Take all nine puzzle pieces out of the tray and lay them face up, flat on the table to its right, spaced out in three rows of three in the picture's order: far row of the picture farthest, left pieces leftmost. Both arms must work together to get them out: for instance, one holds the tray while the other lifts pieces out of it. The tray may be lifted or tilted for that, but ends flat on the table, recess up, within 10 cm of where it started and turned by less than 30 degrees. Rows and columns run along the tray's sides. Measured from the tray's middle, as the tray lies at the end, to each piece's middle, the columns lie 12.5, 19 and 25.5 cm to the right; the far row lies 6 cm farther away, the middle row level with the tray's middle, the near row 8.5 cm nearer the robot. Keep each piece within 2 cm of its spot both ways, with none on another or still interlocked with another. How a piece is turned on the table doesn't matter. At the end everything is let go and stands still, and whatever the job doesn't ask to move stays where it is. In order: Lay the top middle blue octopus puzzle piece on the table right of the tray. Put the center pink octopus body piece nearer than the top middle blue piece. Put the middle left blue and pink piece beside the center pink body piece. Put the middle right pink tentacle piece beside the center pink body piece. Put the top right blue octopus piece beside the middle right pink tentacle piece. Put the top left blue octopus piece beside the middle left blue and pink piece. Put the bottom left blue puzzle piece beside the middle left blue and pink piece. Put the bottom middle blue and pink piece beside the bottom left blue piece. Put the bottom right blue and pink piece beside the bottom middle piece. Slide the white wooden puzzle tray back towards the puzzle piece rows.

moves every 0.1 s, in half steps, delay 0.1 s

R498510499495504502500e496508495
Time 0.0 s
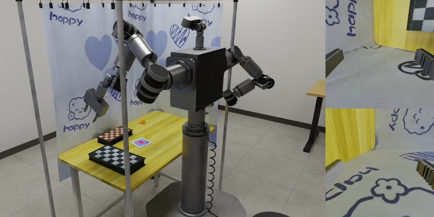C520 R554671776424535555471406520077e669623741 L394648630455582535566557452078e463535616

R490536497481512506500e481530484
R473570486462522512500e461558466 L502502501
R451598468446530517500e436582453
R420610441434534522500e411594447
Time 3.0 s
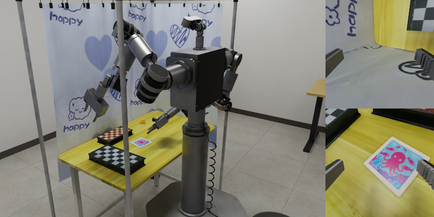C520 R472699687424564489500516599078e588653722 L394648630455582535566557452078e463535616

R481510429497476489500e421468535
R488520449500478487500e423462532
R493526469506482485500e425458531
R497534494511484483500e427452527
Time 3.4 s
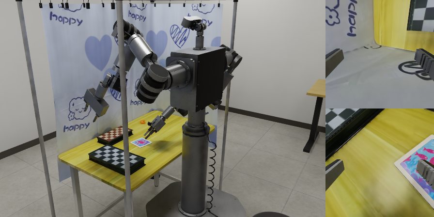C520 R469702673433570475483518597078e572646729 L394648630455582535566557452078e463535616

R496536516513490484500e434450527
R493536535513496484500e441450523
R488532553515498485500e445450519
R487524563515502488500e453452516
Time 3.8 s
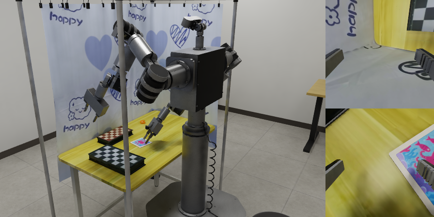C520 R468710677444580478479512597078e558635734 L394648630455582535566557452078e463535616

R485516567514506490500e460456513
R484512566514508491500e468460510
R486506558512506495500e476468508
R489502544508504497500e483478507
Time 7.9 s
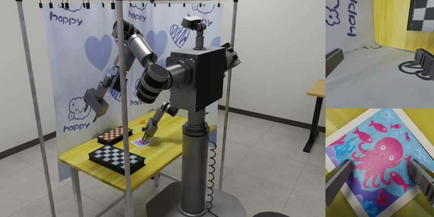C520 R464720695450587493486500599059e549627732 L394648630455582535566557452078e463535616

R522502505
R521502504500502496500
R520502506
R517500502499500497500
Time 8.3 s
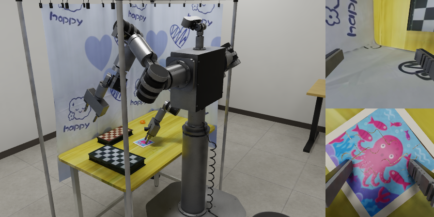C520 R469720696453588493486500599059e551628737 L394648630455582535566557452078e463535616

R516502504
R516502504502502496500
R514502503
R512502502
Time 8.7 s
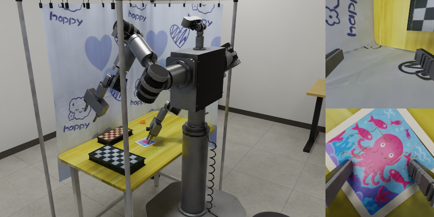C520 R472721696454589494486500599059e551628739 L394648630455582535566557452078e463535616

R512502504499500497500
R510502503
R508500502
R508500502
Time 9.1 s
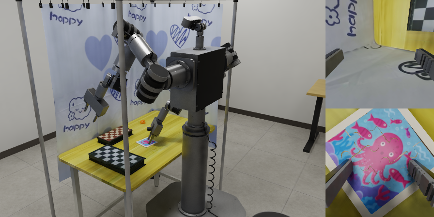C520 R474721697455589494486500599059e552628741 L394648630455582535566557452078e463535616

R508502502
R508502502501500498500
R508502502
R506502501
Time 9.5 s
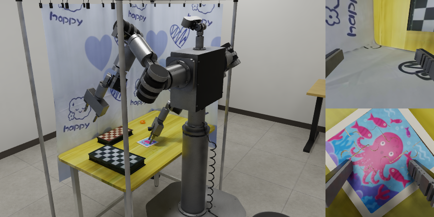C520 R475721697456589494486500599059e552628742 L394648630455582535566557452078e463535616

R506502501
R506500501
R506500501499500497500
R506502501
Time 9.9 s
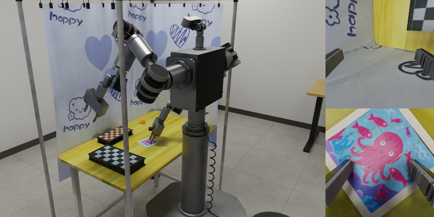C520 R476721697456590494485500599059e553629742 L394648630455582535566557452078e463535616

R506502501
R506502501
R506500501
R505500503
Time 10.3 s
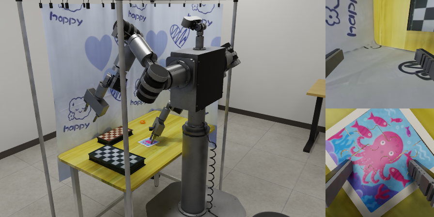C520 R477721697457590493485500599059e553629743 L394648630455582535566557452078e463535616

R505502503
R506502501
hold
hold
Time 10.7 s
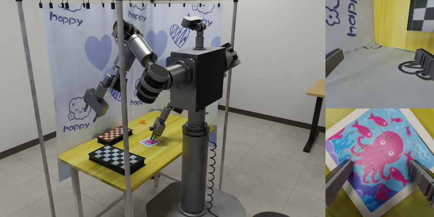C520 R478721697457590493485500599059e553629744 L394648630455582535566557452078e463535616

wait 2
R512502502500500496500
R526502502501500494500
R526502502
R523502503500500496500
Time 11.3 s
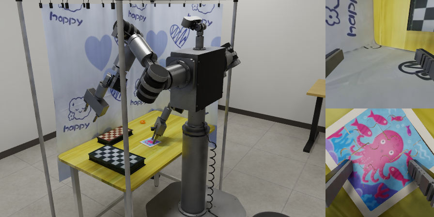C520 R482721697459591494485500599059e554629746 L394648630455582535566557452078e463535616

R525502504
R522502505
R518502505500500496500
R517502502
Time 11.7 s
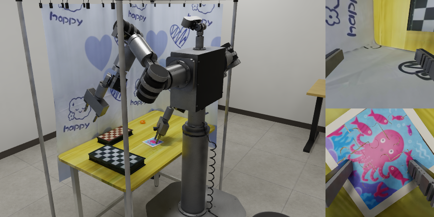C520 R486721698461592493483500599059e555629748 L394648630455582535566557452078e463535616

R517502502
R516502504501502498500
R514502503
R512500502499500497500
